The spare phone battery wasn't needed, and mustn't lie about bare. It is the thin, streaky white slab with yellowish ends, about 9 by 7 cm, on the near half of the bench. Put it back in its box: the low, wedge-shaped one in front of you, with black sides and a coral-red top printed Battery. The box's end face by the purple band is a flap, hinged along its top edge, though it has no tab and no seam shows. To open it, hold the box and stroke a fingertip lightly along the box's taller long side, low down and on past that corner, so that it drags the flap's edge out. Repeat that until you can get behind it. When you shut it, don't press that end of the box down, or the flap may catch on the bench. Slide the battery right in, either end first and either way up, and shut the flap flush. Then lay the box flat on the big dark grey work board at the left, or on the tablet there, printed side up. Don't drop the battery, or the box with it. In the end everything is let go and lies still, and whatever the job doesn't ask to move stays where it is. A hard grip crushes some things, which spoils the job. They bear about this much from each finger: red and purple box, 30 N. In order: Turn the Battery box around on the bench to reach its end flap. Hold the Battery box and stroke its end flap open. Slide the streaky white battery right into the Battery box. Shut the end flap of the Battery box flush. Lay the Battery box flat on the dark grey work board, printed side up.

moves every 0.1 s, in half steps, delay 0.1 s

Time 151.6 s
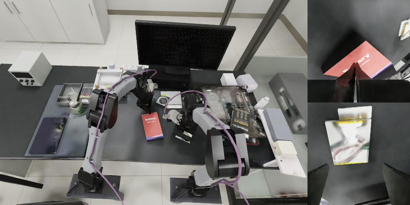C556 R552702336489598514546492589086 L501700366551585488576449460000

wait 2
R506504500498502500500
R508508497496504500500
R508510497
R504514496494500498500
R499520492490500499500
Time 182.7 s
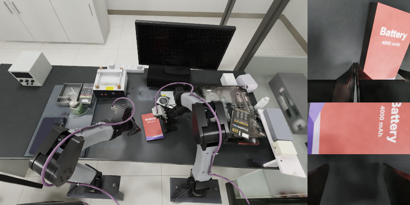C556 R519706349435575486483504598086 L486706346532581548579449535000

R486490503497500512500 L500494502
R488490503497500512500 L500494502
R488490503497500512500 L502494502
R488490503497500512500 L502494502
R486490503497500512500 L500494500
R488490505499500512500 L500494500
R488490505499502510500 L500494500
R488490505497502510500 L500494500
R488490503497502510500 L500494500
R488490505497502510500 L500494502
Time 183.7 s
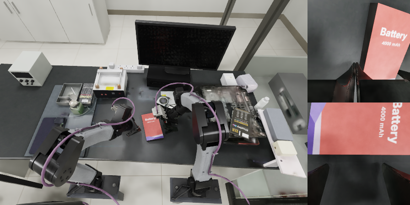C556 R519706348435574485482504598086 L486706346532581549578449535000

R488490505497502510500 L502496502
R488490505497502510500 L500498500
R488490505497502510500
R488490505497502510500
R488490505499502510500
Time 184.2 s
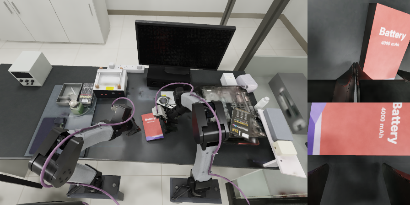C556 R519705348434573484482505598086 L486705346532581549578448535000

R492492505501500508500
R496494502
R498496504
R498496504
R500496504
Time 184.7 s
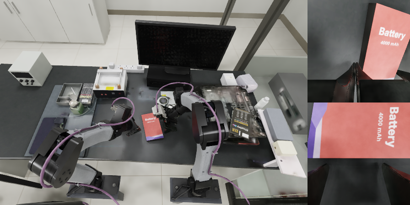C556 R518705348432571484483505598086 L486705346532581549578448535000

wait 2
R504514494498500500500 L504518494496500502500
R507532483494500500500 L507538485492500503500
R507538483494500500500 L507548483492500505500
R509542479492500501500 L503556482488500505500
R501530480494500500500 L501548488490500505500
R496528478494498498500 L501540492492500505500
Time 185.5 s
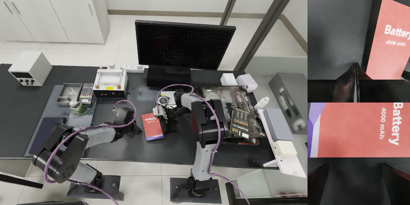C556 R518708348430570484483506598086 L488710345532581549578448534000

R490524475494498496500 L506530496494500504500
R486522471492496497500 L506528496492500505500
R482518469492496497500 L514518501494500502500
R480514467492496497500 L520512505494502500500
R480512467492498499500 L525506508496504500500
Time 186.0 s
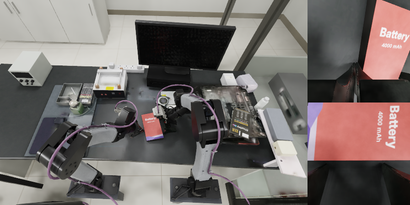C556 R516708349429569485482504598086 L490710346534579551577446533000

R486512469492498497500 L519506507
R486510467490498499500 L521500509498504498500
R482508465490498501500 L525496510498504496500
R480506465490498501500 L529492512500504494500
R477504463488498503500 L531488514499506492500
R475504462488496503500 L533484516501506492500
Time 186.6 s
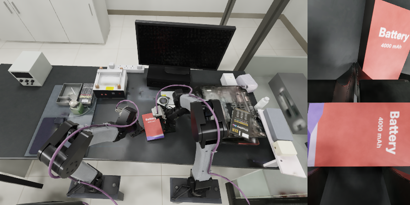C556 R516708349429569485482504598086 L491710346533580551578446533000

R473502462488496505500 L537482515501506490500
R469502462488496507500 L541478517501506488500
R469502462488496507500 L541478515501506488500
R469502462488496507500 L539478515501506488500
R469502462488496507500 L539480515501506488500
R469502462488496507500 L539480515501506488500
R469502462488496507500 L539478515501506488500
R469502462488496507500 L539480515501506488500
R469502462488496507500 L539478515501506488500
R469502462488496507500 L539480515501506488500
R466486478493496511500 L547454515507508483500
R462470497499494514500 L553428514511510479500
R460458497501494514500 L549422517511510479500
R458450501503494516500 L545420519511508479500
R456452499505494516500 L545430519509510479500
R454450497505494516500 L540434521507508481500
R452446495505494516500 L532434524507508481500
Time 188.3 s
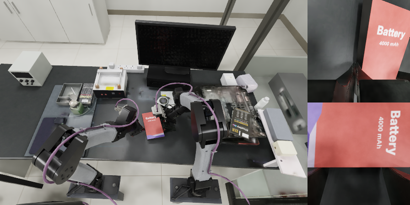C556 R516706349430569484482505598086 L491705346533579552578446533000

R448444498507494516500 L528434526509508479500
R448446498507496516500 L526436526509508479500
R449452493505496516500 L526440524509508481500
R451456491503496516500 L530446522507510483500
R455460493503496516500 L532448522509510483500
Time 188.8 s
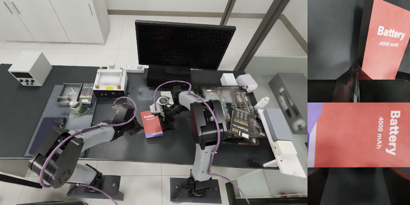C556 R514703350430570484482504598086 L489703347533578552576445534000

R457460493503496516500 L534448524509510483500
R457460493503496516500 L536450522509510483500
R459462493503496516500 L536450522509510483500
R459462493503496516500 L536450522509510483500
R459462493503494516500 L536450522509510483500
R459462493503496516500 L536450522509510483500
R459462493505496516500 L536450522509510483500
R459464489503494516500 L535454518507508483500
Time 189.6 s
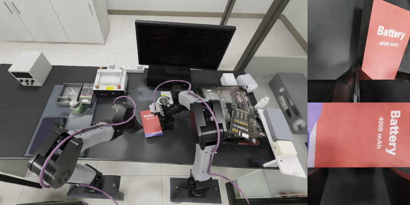C556 R513702351430570485482503598086 L488702348533578553577445533000

R459466487501494516500 L535456516507508483500
R459466487501494516500 L535456516507508483500
R459466487503494516500 L535456516505508484500
R449464487503496516500 L523458514505510486500
R439460488501496516500 L513458513505510486500
R425458485499496516500 L495462510505510486500
R417456486499496516500 L484468507503512488500
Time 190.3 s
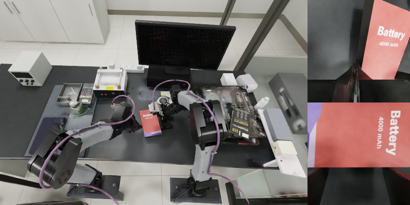C556 R511702351430570486483502598086 L486701349534578553576445533000

R407454484499498516500 L472476502503514490500
R399454483499498514500 L465486492501516490500
R392454477495500514500 L457490489501518490500
R388456476493500515500 L453492485499520490500
R384464474491502513500 L449492485499522492500
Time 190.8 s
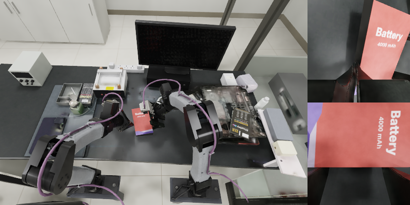C556 R498700353429569489484500599086 L473699351534577554576444533000

R380474470489502511500 L445494486501524492500
R406478472489502511500 L473496486501522492500
R408484472487502509500 L475492492503524490500
R400488471487502509500 L468490494503524488500
R406486472491500511500 L474488498503522486500
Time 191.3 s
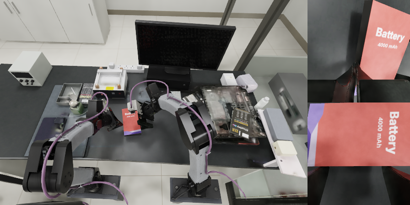C556 R483700351428569490487501599086 L457700350533578553578446532000

R406482472493502509500 L472486502505524486500
R400480471493502509500 L466486504505524486500
R402480471493500509500 L468488502505522486500
R399480467493502509500 L466490498507522485500
R395480463493502509500 L460490495507522485500
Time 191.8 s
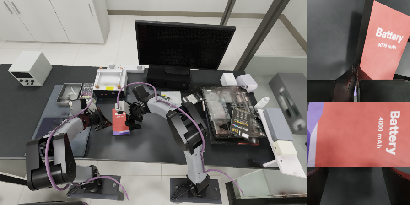C556 R471701350428569493492502600086 L445699351535578553579445529000

R399478463495500508500 L466490494507522485500
R399478463495500508500 L463492493509522485500
R393476461495502508500 L457492491509522485500
R399476463497500510500 L463494493509518485500
R399476461497502508500 L461496493511518487500
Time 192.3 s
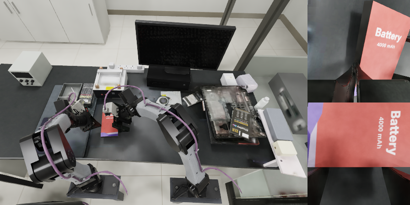C556 R454701347428569495496502600086 L429699349536577552580445526000

R395476459497502508500 L457496489511518485500
R401476461499502510500 L463494493511516485500
R401476459499502510500 L461496491511516487500
R399474455499504508500 L457496487511516485500
R407474460499502508500 L465498490511514485500
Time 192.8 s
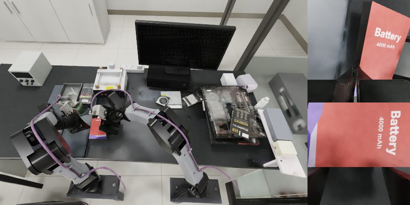C556 R442701343427569497499503600086 L416699346537577552581446523000

R407476458501504508500 L463500489511514487500
R403476457499504508500 L459500487511514487500
R415476462501504508500 L469500490511512485500
R415478458501506508500 L467504486509512485500
R413478456501506508500 L463504483509512485500
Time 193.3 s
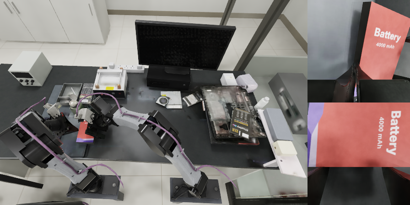C556 R427701338427569499503504600086 L402699341539577551582446518000

R405476454501506508500 L455504481509510487500
R406478452500506506500 L454508479509508487500
R419478456500508506500 L465508482509508487500
R423478459503506508500 L471508482507508487500
R435480464503506508500 L481512485507508485500
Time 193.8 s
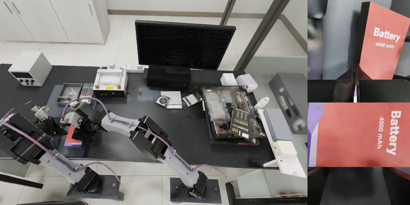C556 R414701332427569502506504600086 L388699336540576552583446515000

R442484468503506508500 L487514489505506486500
R460498473500504504500 L507526491503504484500
R472506476 L520530493503502484500
R481504479 L528528496501502482500
R487508481500500502500 L530530494499502482500
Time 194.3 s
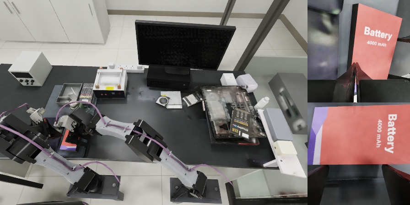C556 R408702329426567503507503600086 L385700334542574552583445512000

R497520482 L528532492499502482500
R501526482498502496500 L529532490499502484500
R503532482498502494500 L528532492499502484500
R505534480498502494500 L528528492499500484500
R505538480498502494500 L526530492499500484500
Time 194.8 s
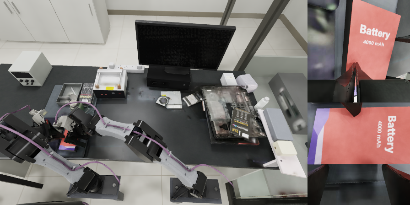C556 R408702329425566503508503600086 L387702334544574551581443512000

R505540480498500494500 L527534490497500484500
R503534482498500494500 L527534490497500484500
R503530482498502494500 L527534490497502484500
R503528482 L527534490495502484500
R503526482 L527534490495502486500
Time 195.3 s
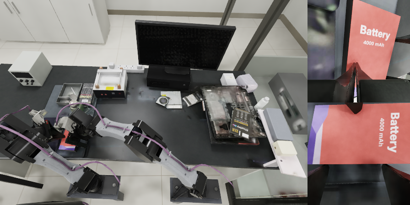C556 R408704329426567503508504600086 L387702334544573553581442512000

R503526484 L527534490495502486500
R503526484 L529534488495502484500
R503526484 L527534488495502486500
R503526482 L527534488495502486500
R503526482 L527534488495502486500
R503526482 L527534488495502486500
R503526482 L527534488495504486500
R503526484 L527534488493504486500
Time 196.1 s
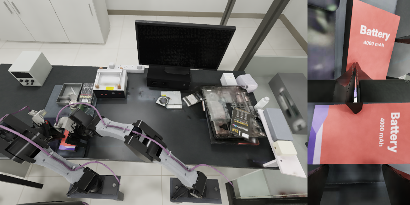C556 R408705328426567503508504600086 L387702334544572553580442513000

R501522486 L527534488493504486500
R501518492 L527534488493504486500
R502516494 L527534488493504486500
R502516494 L527534488495504486500
R502516494 L527534488495504486500
R502516494 L527534488493504486500
R502516494 L527534488493504486500
R502516494 L527534488495504486500
R502514494 L527534488495504486500
R504514494 L527534488493504486500
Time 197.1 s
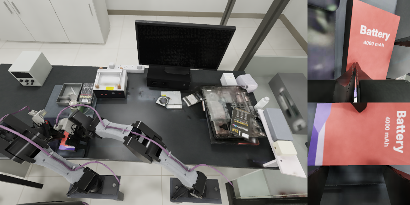C556 R408705327426567503508504600086 L387702334544572553580442512000

R504512496 L527534488493504486500
R504512496 L527534488493504486500
R504512496 L527534488495504486500
R508508495 L519518491495502490500
R512504497 L510502495498502494500
R518496497500500498500 L504484494498500498500
R524490498 L494464494500500500500
R534480498 L491446487500496502514
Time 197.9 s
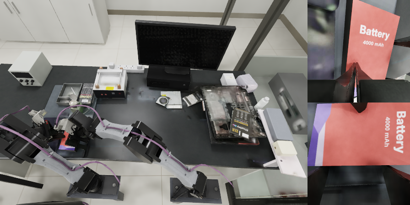C556 R408706327426567504508503600086 L388701333545572552579441513000

R540468499 L485434483501492508507
R546456501 L488446471495482514512
R546444505 L489462461489470517506
R549432509 L498478448481460513518
R549420513501498508500 L510490441476454508512
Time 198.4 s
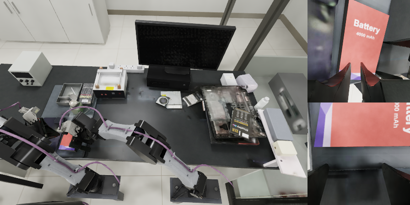C556 R416706323430571502508505600086 L384690330529578556585452523021

R552404520503500512500 L512498439474450506519
R552392524505498514500 L512498439474448506513
R554388524507498514500 L510498437474448508519
R556394520507496514500 L508500437474448508512
R558402520507496512500 L508502437474448508519
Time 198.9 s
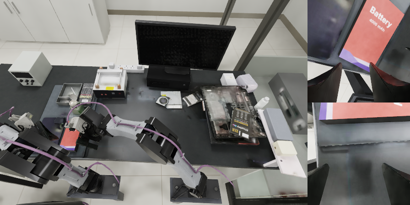C556 R427696325430571502509507599086 L384687320502586552579467552051

R559406518507496512500 L506504435474448508513
R557410518507496512500 L506506437476450508519
R551414517507496512500 L504508444478454506513
R541420513507494512500 L505510450480460503507
R527434510507494510500 L505514462484472499500
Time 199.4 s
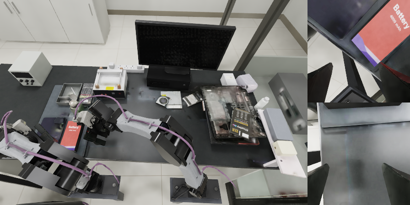C556 R437688327429571502510507599086 L383684312480589540565482574075

R525440510507496510500 L506516466486476499512
R525442510507496510500 L506516470488478499512
R527440512507496510500 L506516470490480499507
R523436512507496512500 L506514472490482499500
R523438510507496512500 L506514474490482499500
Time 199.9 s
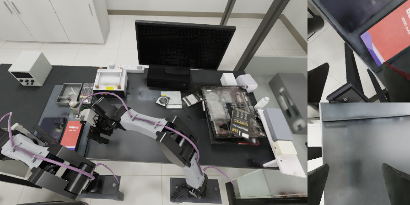C556 R441686327430571501509507599086 L382684309473590534557487581087

R523440508505496510500 L506514474490482499500
R523442508505498510500 L506514474490482499500
R517444509507498512500 L506516478490486497500
R513446509507498512500 L507518481492490495500
R511450509507496510500 L507518483494494494500
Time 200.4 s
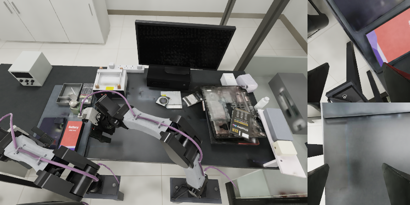C556 R443684327430571501509507599086 L382683306467590529551491586087

R509452509507498510500 L509518487494496494500
R509452509507498510500 L509518487496496494500
R507452512507498512500 L509518487496496494500
R507452510507498512500 L509518487496496494500
R507452510507498512500 L509518489496496494500
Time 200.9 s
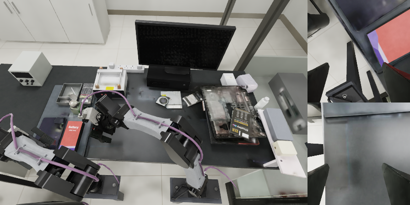C556 R444684327430571501509508599086 L382683306467590528550491586087

R507450512507498512500 L507516489496496494500
R507448512507498512500 L507516489495498492500
R505448512507498512500 L507516489495498492500
R505448512507498512500 L507516489496498494500
R505448512507498512500 L507516489496496494500
R505448512507498512500 L507516489495496492500
R505448512507498512500 L507516489495498492500
R505454510507498510500 L507516489496498494500
R500468504505498508500 L507516489496498494500
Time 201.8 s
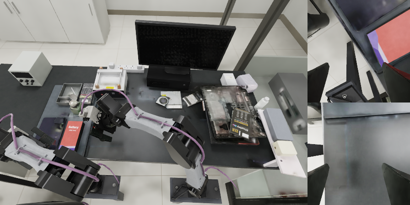C556 R444679328427569502508506599086 L382683306467590529550491586087

R498486500 L507516489495498492500
L507516489495498492500
L507516489496496494500
L507516489496496494500
L507516489495498492500
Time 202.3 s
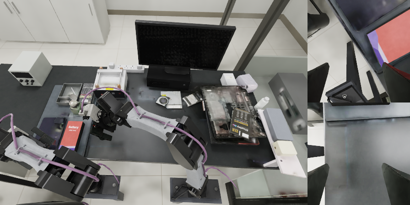C556 R444678328426568502508506600086 L382683306467590529550491586087

L507516489493498492500
L507516489496498494500
L507516489496496494500
L507516489495498492500
L507516489495498492500
